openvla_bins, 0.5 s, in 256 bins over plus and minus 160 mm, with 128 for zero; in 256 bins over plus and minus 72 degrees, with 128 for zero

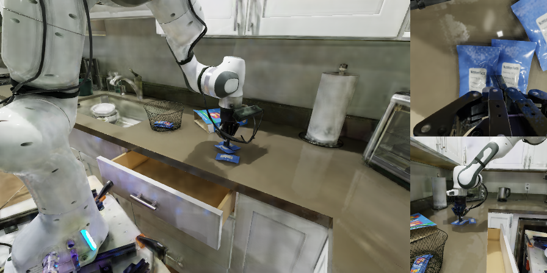R 92 29 855, -3 89 46, -73 30 -62, 2. Camera 430, 2 -90 -44

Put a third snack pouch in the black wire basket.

144 101 131 128 128 128 155
